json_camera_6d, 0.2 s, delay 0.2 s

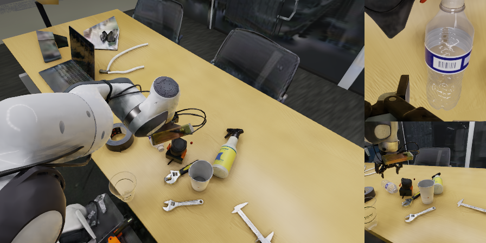R -99 29 886, -16 36 92, -93 25 -26, 84. Camera 805, 0 -67 -75
{"arm": {"position": [-0.099, 0.029, 0.886], "rotation": [0.325, 0.897, -0.298, -0.932, 0.250, -0.264], "gripper": 0.084}}

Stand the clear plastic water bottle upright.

{"arm": {"position": [-0.107, 0.035, 0.895], "rotation": [0.353, 0.894, -0.274, -0.924, 0.286, -0.255], "gripper": 0.084}}
